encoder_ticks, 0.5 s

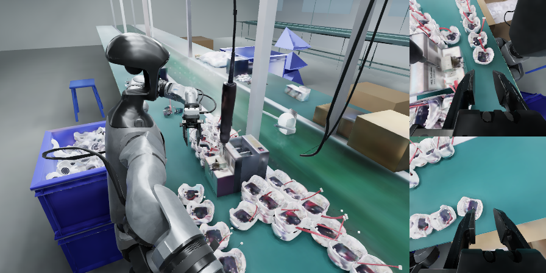R joints 46 -94 -6 51 95 16 59, 122 -512 125, 59 -7 -80, -25 -96 -10, 31. L joints -79 95 -70 -28 -54 11 -65, 180 88 160, -22 -68 -70, -95 30 1, 31. Camera -50 -572 583, 34 80 -50, 92 -39 0
2568,982,1984,2632,3132,2235,2718,31,1146,3124,1246,1729,1434,2177,1304,31

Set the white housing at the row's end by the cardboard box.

2549,985,1988,2643,3129,2239,2729,32,1146,3124,1246,1729,1434,2177,1304,32
